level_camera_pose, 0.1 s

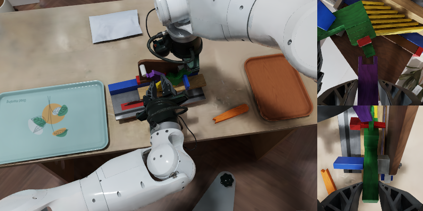R 91 674 452, 16 99 3, -25 1 97, 18. L -4 671 403, -13 17 98, -83 52 -20, 24. Camera 824, 0 90 43, 100 0 0
R523668363516599503475501597018 L499668351487517598417552480024

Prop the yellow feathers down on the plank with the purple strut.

R523668363516599504475501597000 L498670351486517598418554479000
